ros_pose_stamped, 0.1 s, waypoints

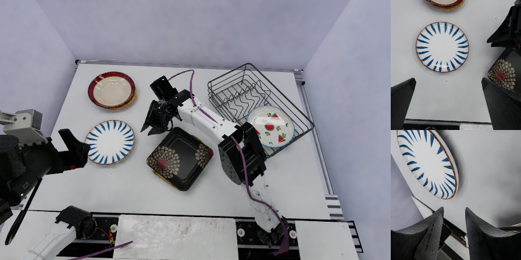R 340 135 93, 8 63 -78, -13 -76 -63, 28. L 183 287 274, 86 2 -52, 10 -98 15, 92. Camera -22 -45 789, 47 -1 -88, 3 -100 2
right_pose: {position: {x: 0.3396, y: 0.1353, z: 0.0933}, orientation: {x: -0.939, y: 0.077, z: -0.015, w: 0.334}}
right_gripper: {position: 0.0279}
left_pose: {position: {x: 0.1829, y: 0.2870, z: 0.2735}, orientation: {x: 0.867, y: 0.082, z: 0.491, w: 0.037}}
left_gripper: {position: 0.0924}

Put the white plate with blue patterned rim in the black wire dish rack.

right_pose: {position: {x: 0.3215, y: 0.1691, z: 0.0579}, orientation: {x: -0.929, y: -0.005, z: 0.010, w: 0.370}}
right_gripper: {position: 0.0284}
left_pose: {position: {x: 0.1830, y: 0.2870, z: 0.2738}, orientation: {x: 0.866, y: 0.082, z: 0.491, w: 0.037}}
